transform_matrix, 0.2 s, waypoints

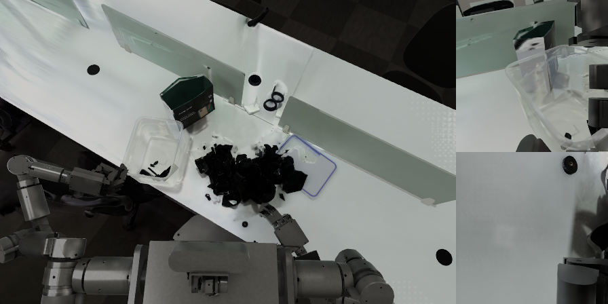R 160 -230 91, 5 36 -93, -100 -1 -5, 119, tips -60 -31 151, -98 -163 147, -78 -190 142, -6 -90 63. L 367 434 275, 78 1 -62, 2 -100 1, 44, tips -58 83 128, -64 133 124, -41 159 128, -11 105 32. Camera 46 -25 1348, 35 -1 -94, 2 -100 1
right matrix: 0.024 -0.999 0.049 0.160 -0.933 -0.005 0.359 -0.230 -0.358 -0.054 -0.932 0.091; gripper: 0.119; thumb: -0.060 -0.031 0.151; index: -0.098 -0.163 0.147; middle: -0.078 -0.190 0.142; ring: -0.006 -0.090 0.063
left matrix: 0.623 0.024 0.781 0.367 0.020 -1.000 0.014 0.434 0.782 0.007 -0.624 0.275; gripper: 0.044; thumb: -0.058 0.083 0.128; index: -0.064 0.133 0.124; middle: -0.041 0.159 0.128; ring: -0.011 0.105 0.032

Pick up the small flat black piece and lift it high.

right matrix: 0.096 -0.987 0.131 0.195 -0.914 -0.035 0.404 -0.266 -0.394 -0.159 -0.906 0.116; gripper: 0.120; ring: -0.006 -0.090 0.064
left matrix: 0.625 0.025 0.781 0.367 0.020 -1.000 0.015 0.434 0.781 0.006 -0.625 0.275; gripper: 0.045; thumb: -0.058 0.084 0.127; index: -0.063 0.132 0.123
